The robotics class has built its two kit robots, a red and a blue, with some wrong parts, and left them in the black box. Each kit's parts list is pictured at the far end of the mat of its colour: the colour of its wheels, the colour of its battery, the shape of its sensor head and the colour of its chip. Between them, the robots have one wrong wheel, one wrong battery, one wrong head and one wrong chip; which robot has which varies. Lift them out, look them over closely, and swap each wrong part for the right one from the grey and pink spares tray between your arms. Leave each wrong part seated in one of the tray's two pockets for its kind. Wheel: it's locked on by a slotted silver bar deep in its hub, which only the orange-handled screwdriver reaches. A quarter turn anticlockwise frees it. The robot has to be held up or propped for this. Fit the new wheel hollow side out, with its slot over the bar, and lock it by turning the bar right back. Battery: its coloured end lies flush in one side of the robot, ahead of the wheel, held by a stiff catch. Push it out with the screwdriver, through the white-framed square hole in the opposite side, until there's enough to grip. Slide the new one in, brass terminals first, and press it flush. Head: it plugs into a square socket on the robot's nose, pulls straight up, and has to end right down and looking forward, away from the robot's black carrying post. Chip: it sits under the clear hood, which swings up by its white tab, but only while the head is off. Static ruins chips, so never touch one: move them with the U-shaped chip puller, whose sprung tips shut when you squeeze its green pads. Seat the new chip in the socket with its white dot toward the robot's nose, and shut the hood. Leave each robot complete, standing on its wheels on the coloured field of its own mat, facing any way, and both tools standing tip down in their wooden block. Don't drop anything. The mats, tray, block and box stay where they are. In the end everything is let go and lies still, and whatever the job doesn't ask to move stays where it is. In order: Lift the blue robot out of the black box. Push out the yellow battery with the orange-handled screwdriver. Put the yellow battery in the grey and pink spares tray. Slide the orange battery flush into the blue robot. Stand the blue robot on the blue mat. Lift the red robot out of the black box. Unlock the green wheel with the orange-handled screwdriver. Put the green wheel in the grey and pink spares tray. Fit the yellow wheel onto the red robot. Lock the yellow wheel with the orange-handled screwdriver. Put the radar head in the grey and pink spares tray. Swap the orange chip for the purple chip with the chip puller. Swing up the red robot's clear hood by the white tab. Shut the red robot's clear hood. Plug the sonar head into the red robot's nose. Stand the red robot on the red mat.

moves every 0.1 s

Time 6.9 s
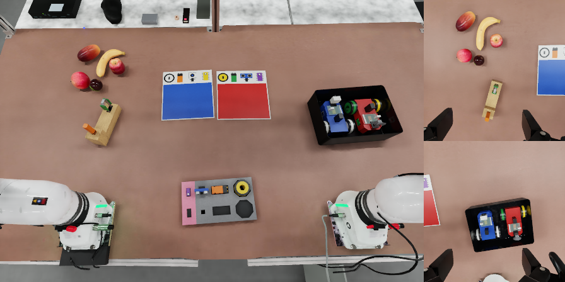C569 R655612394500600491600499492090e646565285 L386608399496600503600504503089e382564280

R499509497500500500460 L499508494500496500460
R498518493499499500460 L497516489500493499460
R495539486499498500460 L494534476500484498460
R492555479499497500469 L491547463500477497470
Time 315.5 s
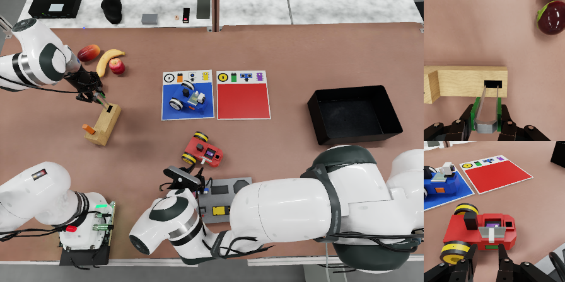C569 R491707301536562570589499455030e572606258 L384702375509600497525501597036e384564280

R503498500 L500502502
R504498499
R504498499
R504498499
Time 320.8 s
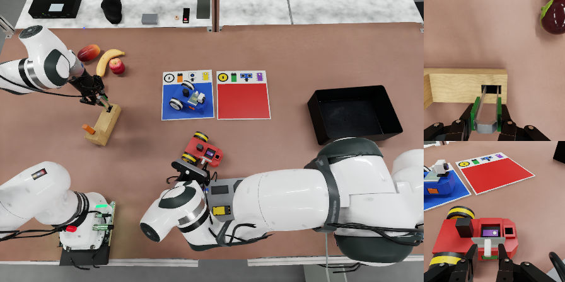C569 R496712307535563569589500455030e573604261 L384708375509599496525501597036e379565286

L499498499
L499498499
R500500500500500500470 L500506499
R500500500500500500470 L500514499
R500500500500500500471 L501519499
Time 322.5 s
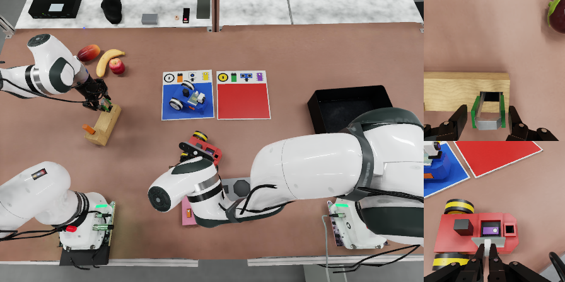C569 R496710311524584549589501454009e583591271 L384716375509600496525501597057e375567291

R508493509473499512492 L501501500
R509495508473499512492
R508495509473499512492
R509496509474499512492 L499498500
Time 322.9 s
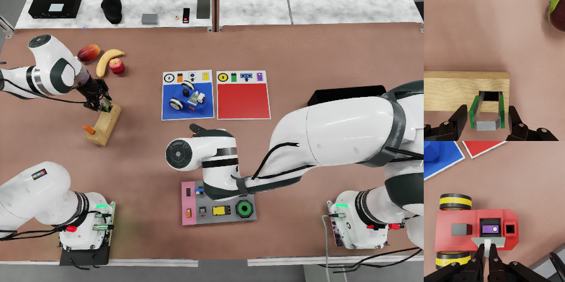C569 R498710313513595528589501454009e591584279 L384716375509600496525501597057e374567291

R509497509474499512492 L499498500
R509498510474499512492 L499498500
R508499510474500512492 L499498500
R507500510474500512492 L499498500
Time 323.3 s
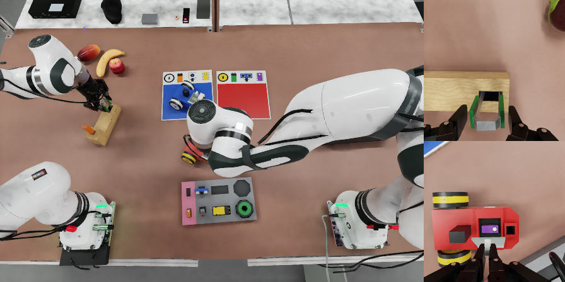C569 R500710317499600499589500454009e598581288 L384716375509600496525501597057e374567291

R506501510474500512492 L499498500
R505501510474499513492 L499498500
R503502510474500513492 L499498500
R499503510474500514492 L499498500
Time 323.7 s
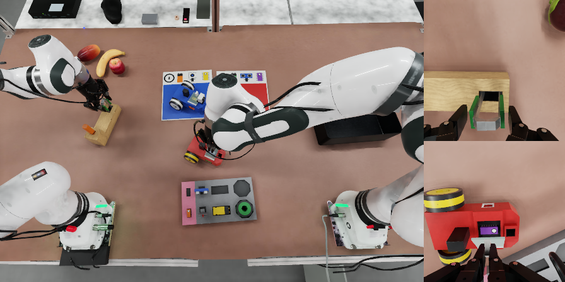C569 R505712320488596475589499454009e603581296 L384716375509600497525501597057e374567291

R495504509473500514492 L499498500
R492505508472499515492
R489506508471499516492
R486507508470499516492
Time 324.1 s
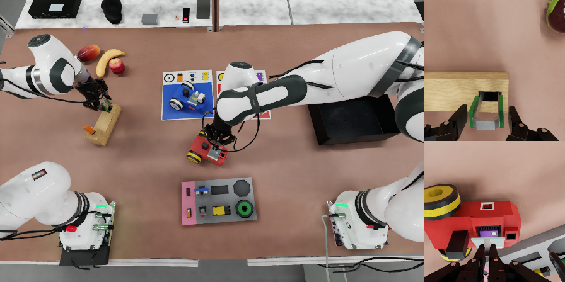C569 R508714322478586454589498454009e607585306 L384716375509600497525501597057e375567291

R484508508470500517492
R483509507470500517492
R483509506470500518492
R482509505472500517492
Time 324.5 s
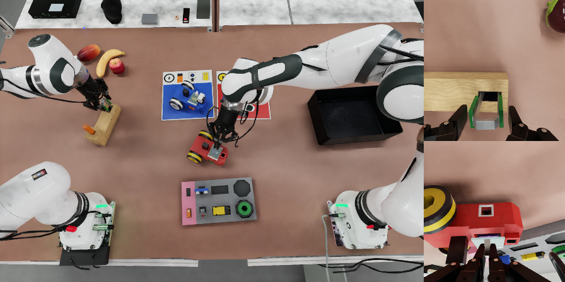C569 R509716324469569434589497455009e609594318 L384716375509600497525501597057e375567291

R482509503474501516492
R481507502478501515492
R481506501481501514492
R481507502487501511492
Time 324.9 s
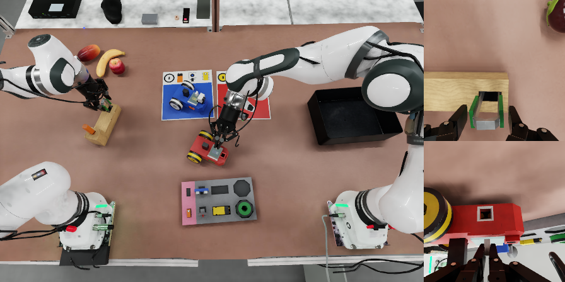C569 R510717324464553423590496456009e611603326 L384716375509600497525501597057e375567291

R481507502491501509492
R481508502494502508522
R481508502496502507522
R482508503496502507522
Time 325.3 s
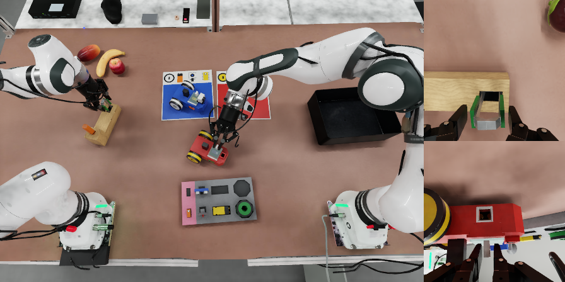C569 R509718323464549421590496456025e611606328 L384716375509600497525501597057e375567291

R482506504496502507511
R484502507497502506500
R489502507498502504500
R494502506
